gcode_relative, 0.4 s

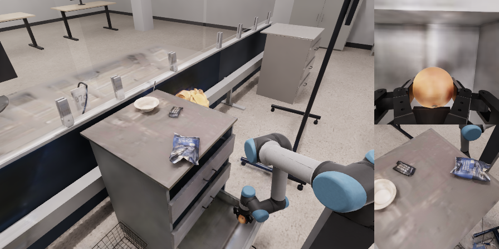R 406 -121 166, 0 0 -100, -100 1 0, 45. Camera 204 724 1511, 49 -65 -59, -81 -59 -2

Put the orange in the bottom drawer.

G91 G1 X3.4 Y-0.6 Z-20.5 A0.0 B0.0 C0.0 S29.8
